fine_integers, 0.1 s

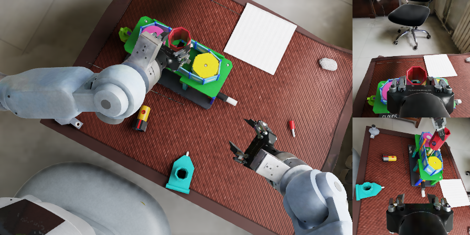R 430 -254 191, 30 49 -82, 95 -11 28, 62. L 560 -28 225, 70 -7 -71, -11 -99 0, 52. Camera 266 -169 1118, 13 7 -99, 45 -89 0
42980,-25416,19077,-20570,-19870,-8722,6239,55977,-2772,22506,28646,-1513,11781,5184

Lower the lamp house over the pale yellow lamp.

42969,-25415,19065,-20572,-19867,-8712,6281,55790,-2866,21643,28654,-1501,11672,1081
